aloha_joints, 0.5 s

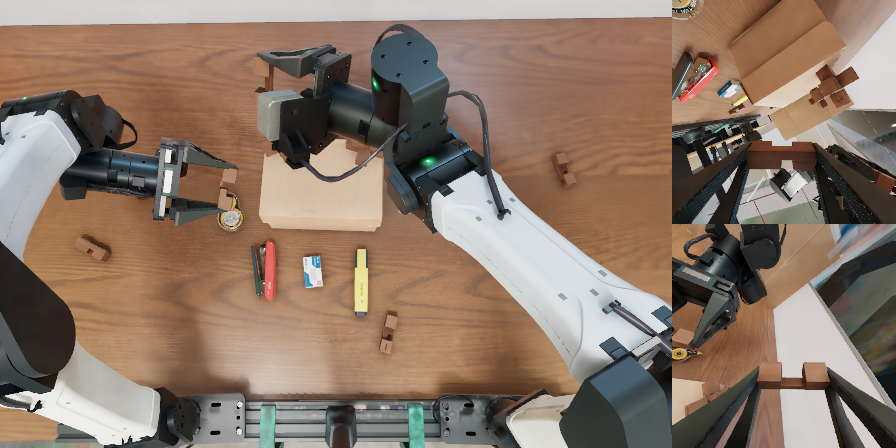R joints 29 105 74 19 -35 -61, 424 88 292, 44 88 -16, 57 -14 81, 61. L joints 10 117 85 -82 63 -31, 337 169 170, 0 -90 -43, 84 -23 49, 61. Camera 145 4 705, 25 1 -97, 0 -100 -1
[0.166, 2.034, 1.477, -1.431, 1.094, -0.546, 0.67, 0.511, 1.826, 1.289, 0.340, -0.609, -1.065, 0.67]

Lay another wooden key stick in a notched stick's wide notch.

[0.143, 1.997, 1.396, -1.462, 1.212, -0.849, 0.22, 0.485, 1.798, 0.865, 0.843, -0.770, -1.375, 0.22]
